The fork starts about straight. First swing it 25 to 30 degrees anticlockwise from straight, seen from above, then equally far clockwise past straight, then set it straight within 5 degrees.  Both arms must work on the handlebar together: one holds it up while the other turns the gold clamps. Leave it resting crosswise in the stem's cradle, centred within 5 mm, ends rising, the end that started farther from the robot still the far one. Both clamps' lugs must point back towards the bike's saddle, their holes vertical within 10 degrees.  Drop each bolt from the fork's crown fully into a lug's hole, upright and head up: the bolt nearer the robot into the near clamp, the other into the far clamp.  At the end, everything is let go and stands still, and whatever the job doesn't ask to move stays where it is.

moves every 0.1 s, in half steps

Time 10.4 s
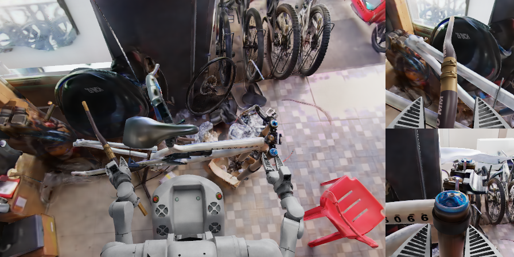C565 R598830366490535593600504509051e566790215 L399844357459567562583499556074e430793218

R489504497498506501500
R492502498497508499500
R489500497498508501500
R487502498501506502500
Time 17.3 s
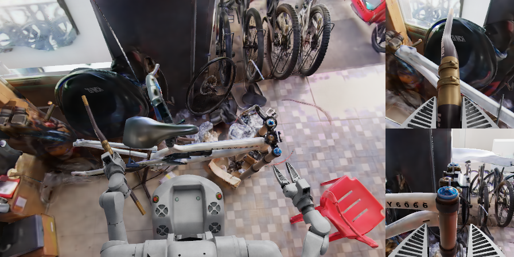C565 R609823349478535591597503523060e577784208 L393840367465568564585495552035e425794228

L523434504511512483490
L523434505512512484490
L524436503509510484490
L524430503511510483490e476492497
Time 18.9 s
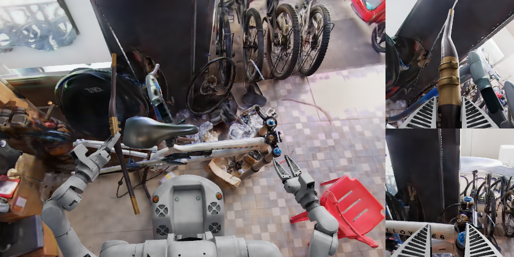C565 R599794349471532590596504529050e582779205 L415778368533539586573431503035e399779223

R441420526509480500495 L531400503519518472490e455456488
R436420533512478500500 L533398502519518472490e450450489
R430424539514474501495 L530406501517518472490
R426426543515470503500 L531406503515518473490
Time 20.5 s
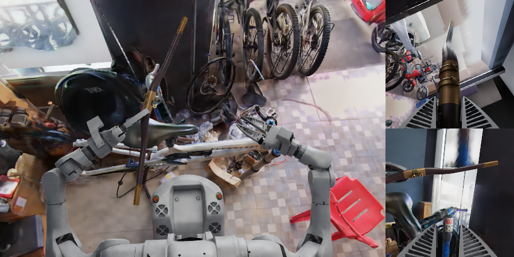C565 R548753374415504552552491585030e606778255 L456736376577501564527409469035e381761243

R448452531513482502500 L565482519497512499490
R447452532510484501500 L563480520498512501490
R447454532510488501500e508478560 L567482518497512499490
R446456530512488500500e506478556 L565482519497512499490
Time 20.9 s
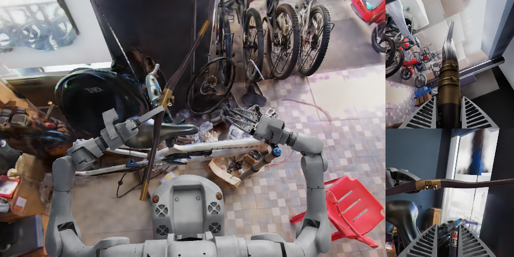C565 R537748379410500543542488590028e606776267 L470737380583504556525408470035e380757254

R470472521509494500500 L537480514499506498490
R469468522507494501500 L537480514499506498490
R452474524505492502500 L557488517496510500490
R449468528508492502500 L562486518496512500490e504478562
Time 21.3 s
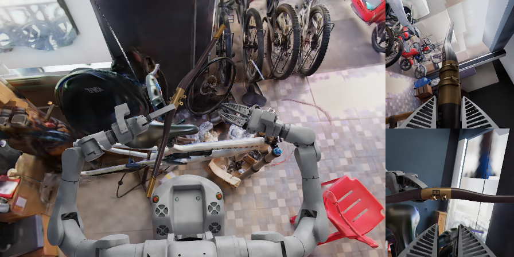C565 R528744383407498537537486592028e605774274 L481738382586507551524407472035e381755263

R467472523507496501500 L535474515501508497490
R471480518506498499500e503486521 L527478512501506497490
R468490517e505488513 L534486508499506498490
R474490514 L535488506499506498490
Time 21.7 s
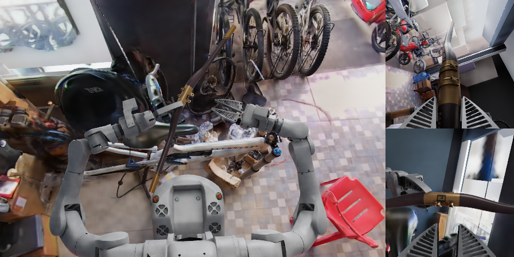C565 R522743386407498536536484592028e604773279 L488737385588508547523407472035e382753271

R476488511 L528482505499506498490
R477490508 L522486506
R482494508 L518484504501504497490
R486496508 L515490503
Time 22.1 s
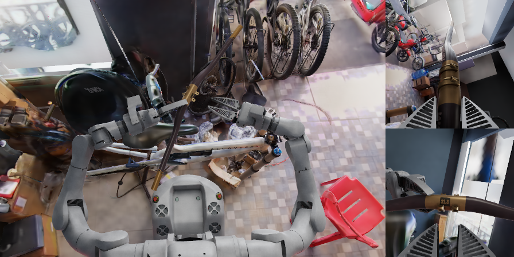C565 R519742387407497536536483592028e603773281 L492736386589509545523406473035e384753275

R488496507 L513492502499502498490
R488496507 L512494500
R488496507 L510492501499502498490
R489496506 L512490500
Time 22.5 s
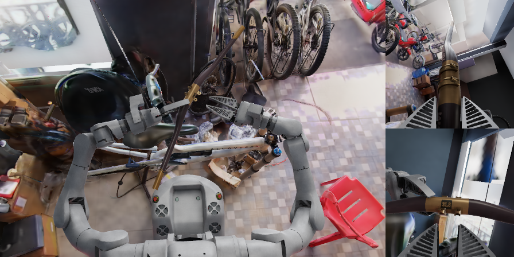C565 R517742388407497536536483592028e602773282 L494736387589509544523406473035e384753277

R491498505 L512490500499504498490
R493498504 L508490498
R495498503 L504488498
R496498502 L503490496
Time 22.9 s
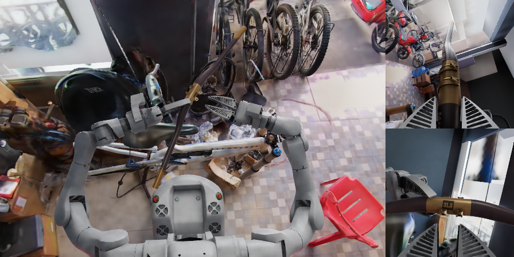C565 R516742388407497536536483592028e602773282 L495736387590510543523406473035e385752278

L503492496
L503494496
L503494496
L503494496
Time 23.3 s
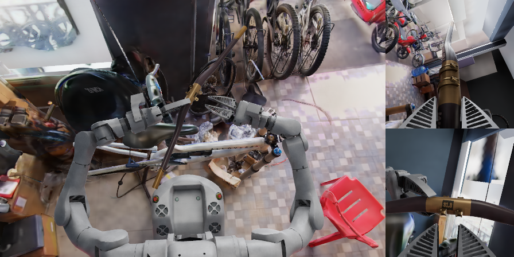C565 R516742388407497536536483592028e602773282 L495735387590509542522406473035e385752278

L501496497
L502498499
hold
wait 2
R489504506499506503500
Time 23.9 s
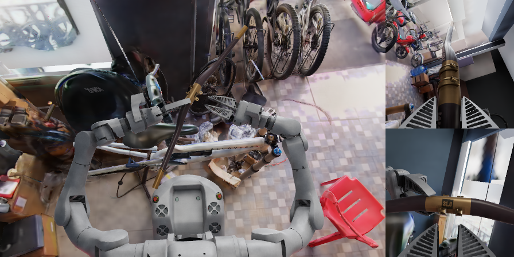C565 R515741389407497537537483591028e602774282 L495735387590509542522406473035e385752278

R480508509497512504500
R471514509494514506500
R468512513494516506500
R470502512496510505500
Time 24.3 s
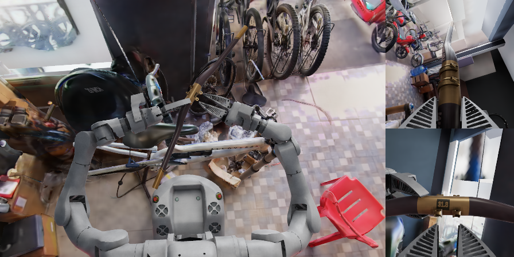C565 R509743392411495546546487588028e600777279 L495735387590509542522406473035e385752278

R473494506499504503500
R490484499494504489500
R505476493487504477500
R513468491487504473500
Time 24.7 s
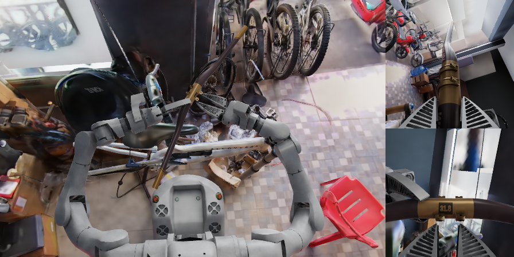C565 R507741391412507548547488587028e603772283 L495735387590509542522406473035e385752278

R512466493488506470500
R507462496488506470500
R503460496486504471500
R500460500488504475500
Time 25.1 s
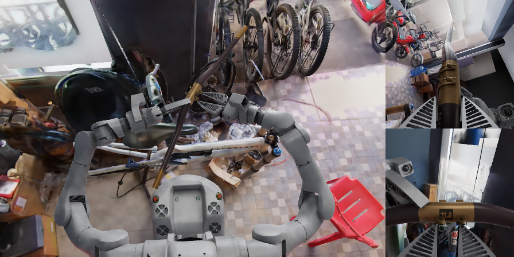C565 R507737390418530549547488587028e607758294 L495735387590509542522406473035e385752278

R497456504492504477500
R495462503498502488500
R495464503
R495486498
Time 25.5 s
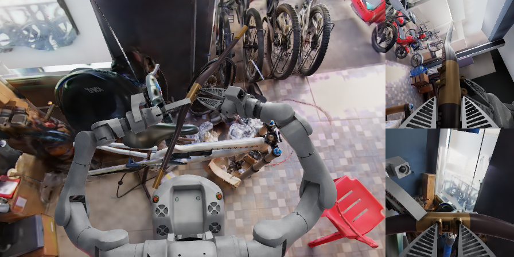C565 R507732391422537550548486587028e606749303 L495735387590509542521406473035e385752278

R496496497
R498498496
R498498496
R498500496
R498500496
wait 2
R510500492
R518500488
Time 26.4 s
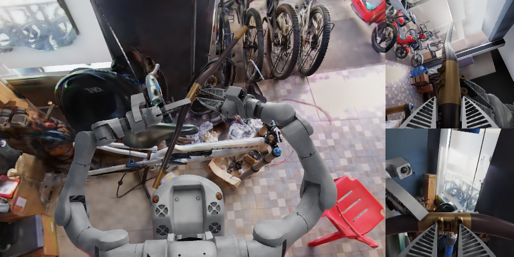C565 R508731390421537549548487587028e606749302 L495735387590509542522406473035e385752278

R518498488498504508500 L501494502501498497490
R509496488493506516500 L502490504501496493490
R507504487486508524500e504532470 L503484505501494490490
R507500484484512529500e503540464 L504482507500492488490
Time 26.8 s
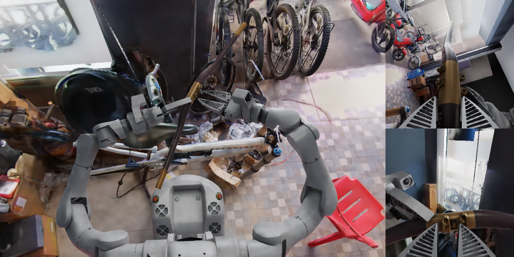C565 R509728387419529550552499585028e607754298 L496733387589505545518405474035e386755277

R514500488482514530500 L506478506499490487490
R509506484481512531500 L506480506499492487490
R507506484481512531506 L506482506501492486490
R506504485482512530506e497546454 L504480507501492486490
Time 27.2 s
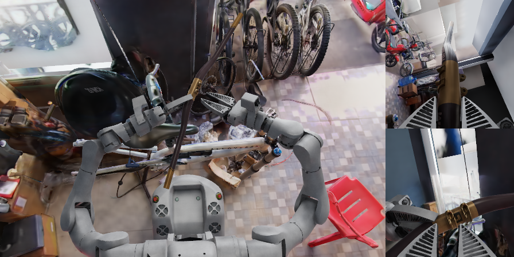C565 R511725384418517555557521579031e604764291 L497730388587497550511404475035e388760274

R506502485482512530507e502540446 L503478505499492487490
R512500493482514530505 L503478505500490488490
R509500491483512532506 L504478507502490487490
R509496491483512532500 L504480507501492486490
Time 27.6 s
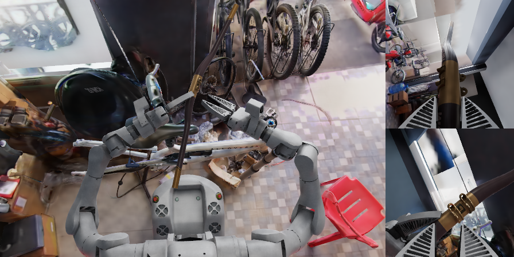C565 R513724382420506560556543571036e602773282 L498726389583489555504403475035e390766272

R509496491483514532505 L504478507501492486490
R509496491483514532500 L503478505499492487490
R509496491483514532505 L503478505499492487490
R510494492483514532500 L504480507499490487490
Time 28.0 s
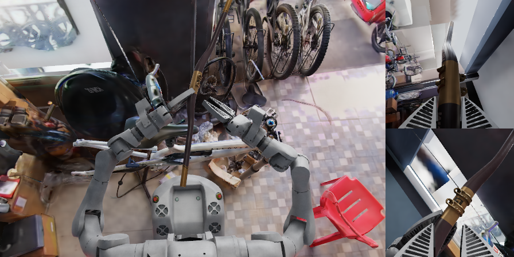C565 R514722380426496567550562560041e595783273 L499723391579482559497403475035e394771270

R509492491483514535506 L504480507501490486490
R509492491483514535505 L506480503501492486490
R510494492484514534505 L505480504499492487490
R507494492483512532500 L505478504500492488490
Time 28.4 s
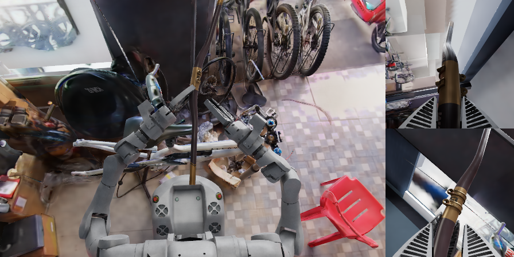C565 R516719378434487574539579548045e586791263 L500719392573476564490404475035e399776269

R503496489482512533505e450528446 L505480504502492487490
R503494489483512535505 L505480504501492486490
R503496489485512531506 L505482504499494487490
R505496493487510526505 L502482504500494488490
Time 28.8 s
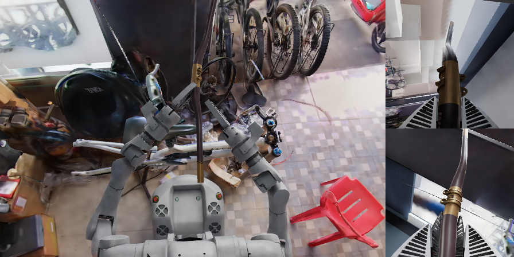C565 R516718376443482580523590537050e575795254 L501716393568470567483405474035e404780269

R504496495488510520500 L502484504501494493490
R504500500492506511500 L501490502
R506500499495506512500 L501492502502496495490
R505500497493506516500 L501490502501496493490
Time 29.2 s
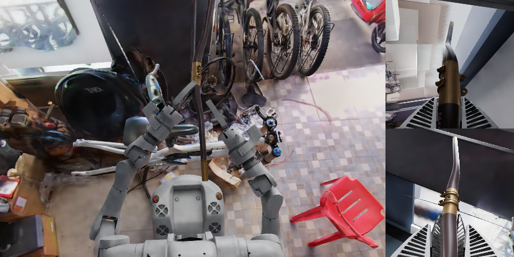C565 R517717375448481583515594531051e568797249 L501715393564467569480406473035e407782269

R503498494491508516500 L503488501501496493490
R505498497492508514500 L501488502502496495490
R504498500496504509500 L501492502
R505502502 L498494501
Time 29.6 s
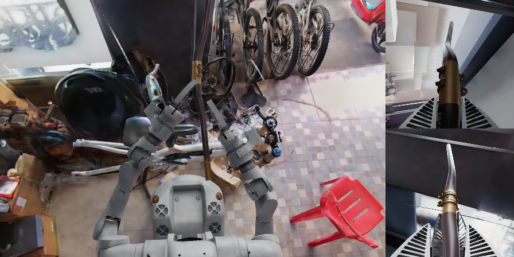C565 R517716374452480585508596527051e563797246 L502713394562465570478406473035e409784269

R503504501
R503504501
R501502502
hold
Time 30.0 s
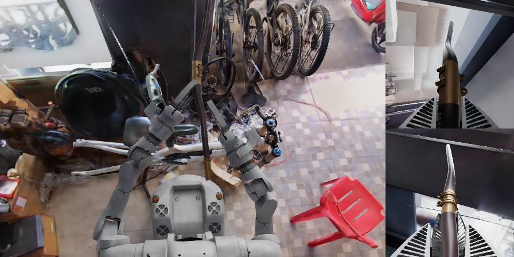C565 R517717375452480586508596527051e563797245 L502713394562465570478406473035e409784269

hold
hold
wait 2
R485500506
R471500509499502498500
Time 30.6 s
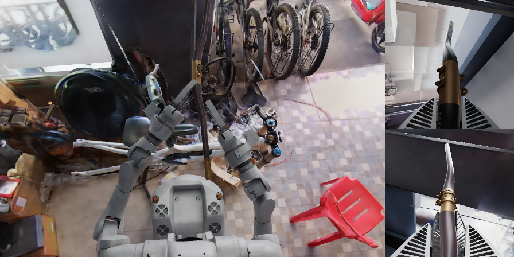C565 R515717375453481586509596526051e562797245 L502713394562465570478406473035e409784269

R480498509
R483494507500502500493
R482496508500500500493
R482496508500500500495
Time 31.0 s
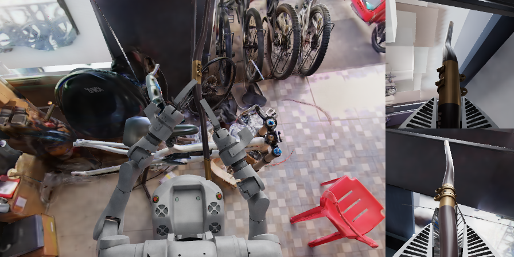C565 R511717376453481586509596526044e559797247 L502713394562465570478407473035e409784269

R486500508
R488498507
R490498508
R490498508
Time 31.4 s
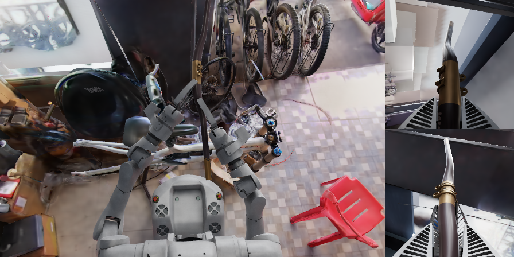C565 R508717377453481586509596526044e557797248 L502713394562465570478407473035e409784269

R491500505
R491500505
R494500506
R497498504500502500460
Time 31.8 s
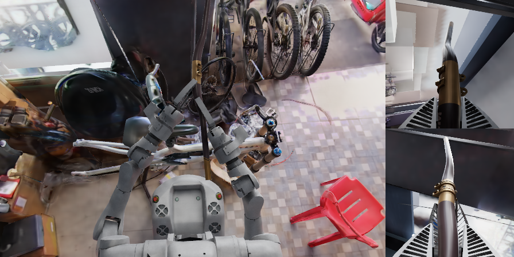C565 R507717378453481587509596526039e556797248 L502713394562464570478407472035e409784269

R499500503500500500460
R500498500500500500468
R500498500500500500468
R501498502500500500468
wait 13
L502502499500500500524
L502502499500500500524
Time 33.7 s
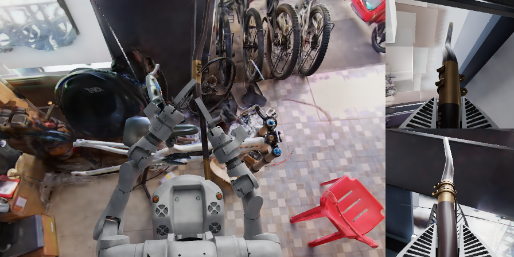C565 R506717378454482587509596525033e556797248 L501713394562464570477407472045e409784269

L502502499500500500523
L502506499
L502506499
L502504499
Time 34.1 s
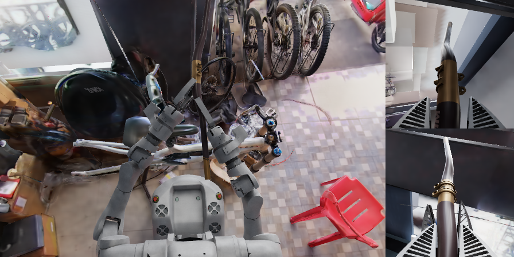C565 R506717378454482587509596525033e556797249 L502713393562464570477407472057e409784269

hold
R520496498501500497490
R539494497
R555504492500500491490
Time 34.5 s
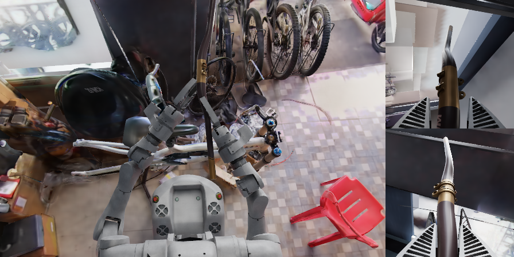C565 R513716378454482587510596526033e559797250 L502713393562464570477407472057e409784269

R563514490499500485490
R545518491499500485490
R542526489498500483490
R552536487498502480490
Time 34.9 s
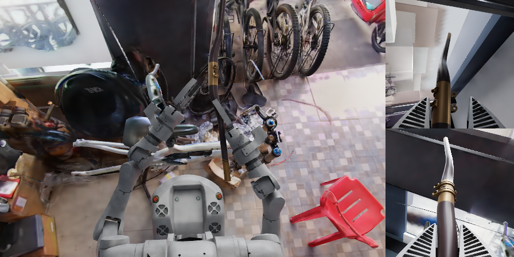C565 R524718376453487587520595525033e570796250 L502713393562464570477407472057e409784269

R551540488498502480490
R548544487497500479490
R554546486496500477490
R551546485496502477490
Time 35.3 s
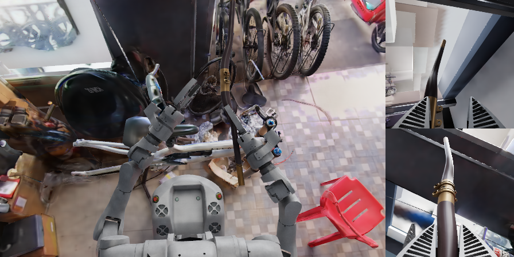C565 R536724374453494588534591524033e580794245 L502713393562464570477407472057e409784269

R549548485496502477490 L509508495503502505500
R550550484496500477490 L518516490506502511500
R553554484495500475490 L525520486508502514500
R531538490496500484490 L516512491505502509500
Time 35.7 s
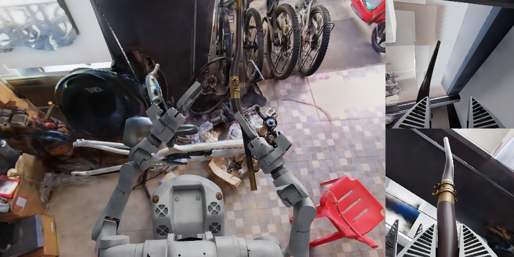C565 R546732372454502589548585523033e588790240 L505715391565466568483406469057e408783268

R531538490496500484490 L521518488507502512500
R545542487497502479490 L532526483512504518500
R558554484497502474490 L539532476514506522500
R535538490498500483490 L522520486508502514500
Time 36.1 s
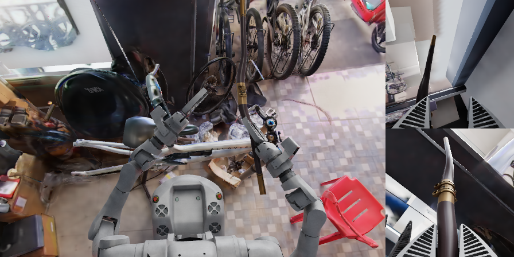C565 R554739369456509589559577522033e592788237 L511720388570469565493407463057e405781269

R535540490496502484490e520484475 L522520486508502514500
R548544487497502479490e522482474 L532526480511504519500
R560556485495502475490 L541530475513506523500
R535538490496502484490 L525518486509502513500
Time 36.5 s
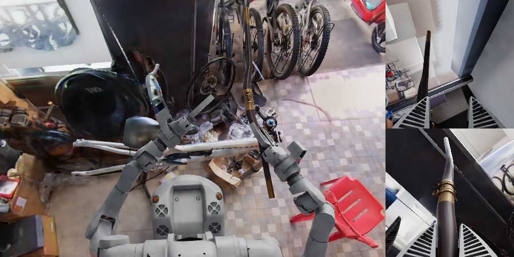C565 R563745367459515590569569520033e595785233 L517725384574473561503410457057e404780270

R536536491496502484490 L524518485509502513500
R551544488497502479490 L531526481511504519500
R562552484497504474490 L538530474513506523500
R537534489497502486490e511486474 L524516485509504513500
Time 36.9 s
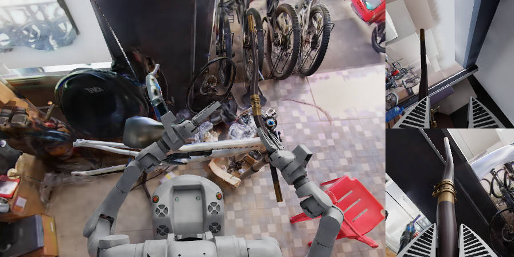C565 R572752365463521590579559518033e596784232 L523729381578478558513414451057e402778271

R535534490497502486490e517480468 L525516484509504513500
R552544487497502479490 L532526480512504518500
R562552484497502474490 L538530474514504522500
R537534489497502486490e513478465 L523516483509502513500
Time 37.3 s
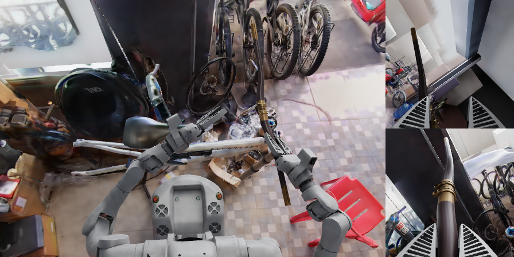C565 R581760362467527591586548517033e598782227 L529734377582483555521420444057e402777273

R537530489497502486490e517470452 L524516485508504514500
R551542485497502479490 L532526480511504519500
R561550482497504474490 L538530477514504522500e505496513
R536532487497502486490e506480465 L524518485508504514500
